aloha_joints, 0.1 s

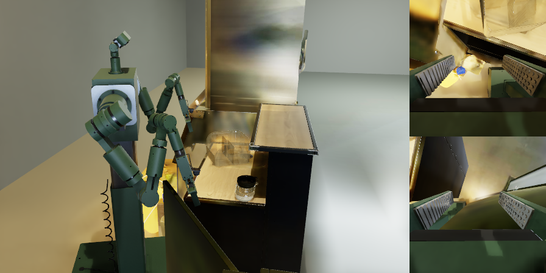R joints 123 -85 72 133 17 -147 -150, 316 -441 165, 28 -2 -96, 0 -100 2, 85. L joints -109 -86 108 -138 -7 141 -23, 384 442 161, 26 1 -97, -1 -100 -1, 85. Camera 174 -1706 900, 13 93 -34, 99 -14 0
[-1.896, -1.499, 1.887, -2.415, -0.123, 2.456, -0.396, 1.00, 2.154, -1.476, 1.249, 2.319, 0.290, -2.560, -2.625, 1.00]

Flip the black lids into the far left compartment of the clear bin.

[-1.898, -1.511, 1.919, -2.420, -0.103, 2.458, -0.414, 1.00, 2.154, -1.476, 1.249, 2.319, 0.290, -2.560, -2.625, 1.00]
